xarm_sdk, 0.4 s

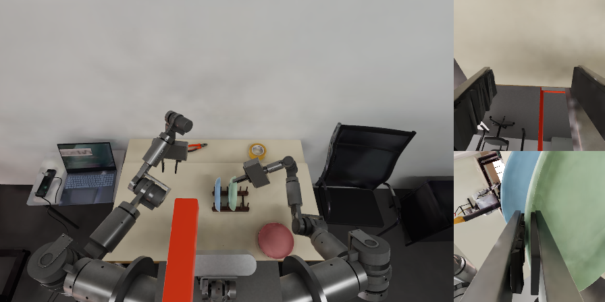R 526 -88 202, -16 89 -42, -29 -45 -84, 4. L 536 248 306, -38 12 -92, -6 -99 -11, 56. Camera -131 -3 1478, 56 -3 -83, -1 -100 2
right.set_servo_cartesian([526.1, -88.3, 202.1, -116.7, 19.4, 0.5])
right.set_gripper_position(34)
left.set_servo_cartesian([535.9, 248.0, 305.9, -173.2, 22.6, -0.6])
left.set_gripper_position(494)

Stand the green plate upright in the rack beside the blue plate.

right.set_servo_cartesian([526.2, -86.9, 198.7, -117.2, 19.4, 0.3])
right.set_gripper_position(0)
left.set_servo_cartesian([535.8, 247.8, 306.1, -173.2, 22.6, -0.5])
left.set_gripper_position(489)
